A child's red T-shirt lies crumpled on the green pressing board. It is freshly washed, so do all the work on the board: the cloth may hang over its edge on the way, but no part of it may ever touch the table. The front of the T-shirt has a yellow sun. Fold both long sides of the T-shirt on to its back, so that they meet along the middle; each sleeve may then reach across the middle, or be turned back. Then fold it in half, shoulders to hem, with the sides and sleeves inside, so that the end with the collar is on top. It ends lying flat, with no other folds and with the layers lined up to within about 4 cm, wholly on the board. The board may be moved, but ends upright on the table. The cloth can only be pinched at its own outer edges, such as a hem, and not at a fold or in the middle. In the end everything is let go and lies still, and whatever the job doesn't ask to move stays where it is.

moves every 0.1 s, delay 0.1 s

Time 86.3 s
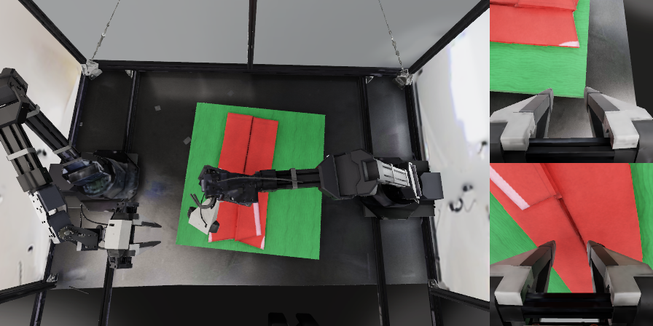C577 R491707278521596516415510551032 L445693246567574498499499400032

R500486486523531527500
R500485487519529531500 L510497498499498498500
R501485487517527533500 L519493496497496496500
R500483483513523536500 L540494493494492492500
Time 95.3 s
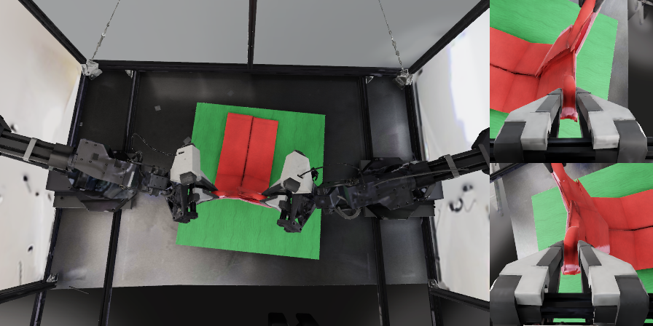C577 R505671272423564501525529592013 L484675273569571487513471405012

R502489541484502503490 L510478547482496498490
R501491526488500503490 L509482526488499498490
R502497541486501503490 L510491545485497499490
R501500530489500503490 L509495530490499498490
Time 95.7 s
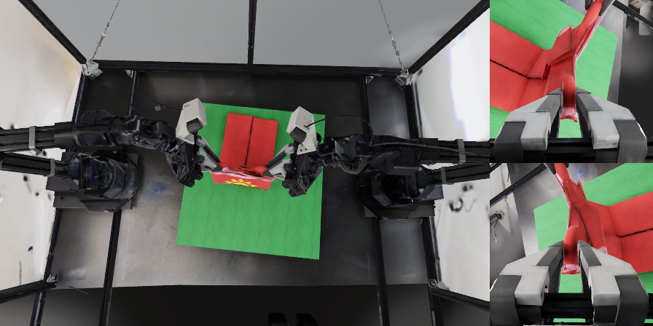C577 R507667287421561491524543587013 L485672287568569477517454413012

R502504543485501503490 L510498547487497499490
R503515552482500503490 L511506555484497499490
R504525566478501503490 L512515569480497500490
R505532568477503503490 L511521572480496499490
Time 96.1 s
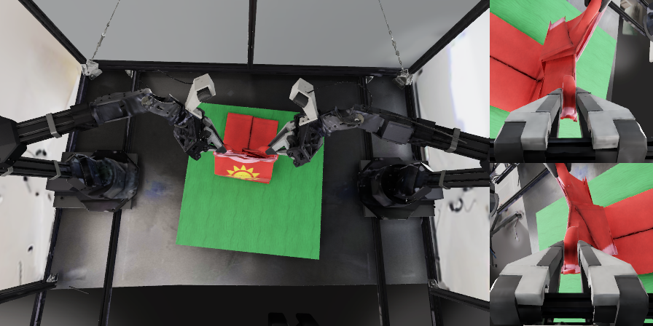C577 R509671302420556481521557579012 L488676301566567465519441422012

R504534562478502504490 L511525567481497499490
R503542556480500503490 L510533562483498499490
R503547552482500503490 L510538559485498499490
R502547547485500504490 L508541551487498498490
